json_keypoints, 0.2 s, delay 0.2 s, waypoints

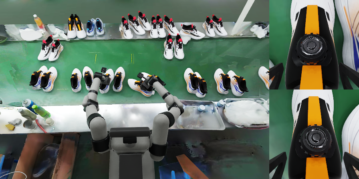R 546 -140 54, 22 29 -93, 80 -60 0, 89. L 611 223 38, 37 -10 -92, -27 -96 0, 89. Camera -179 -4 1315, 48 -3 -88, -5 -100 1
{"right": {"points": [519.4, -174.9, 165.1, 502.9, -106.9, 53.5, 590.0, -172.2, 53.8]}, "left": {"points": [567.3, 234.9, 149.2, 596.7, 170.2, 38.2, 626.0, 275.4, 38.4]}}

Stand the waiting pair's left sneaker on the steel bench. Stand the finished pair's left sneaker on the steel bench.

{"right": {"points": [519.1, -174.7, 164.7, 503.3, -107.5, 53.1, 588.3, -171.1, 53.3]}, "left": {"points": [567.6, 235.1, 149.3, 597.1, 171.3, 38.3, 625.6, 274.4, 38.1]}}
